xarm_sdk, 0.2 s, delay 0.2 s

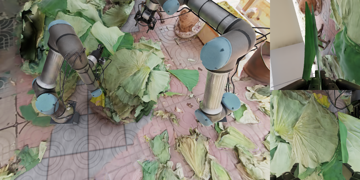R 527 -33 469, -3 32 -95, 43 86 27, 87. L 514 262 329, 91 -37 -17, -5 29 -95, 6. Camera -286 17 1196, 42 0 -91, -1 -100 -1
right.set_servo_cartesian([527.0, -32.5, 469.0, 163.8, -9.0, 156.3])
right.set_gripper_position(846)
left.set_servo_cartesian([513.7, 262.5, 328.8, -99.8, 14.3, -114.7])
left.set_gripper_position(57)

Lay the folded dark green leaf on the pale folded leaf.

right.set_servo_cartesian([527.0, -32.5, 468.9, 163.9, -9.1, 156.3])
right.set_gripper_position(847)
left.set_servo_cartesian([600.1, 413.5, 391.2, -98.5, 13.5, -103.5])
left.set_gripper_position(0)
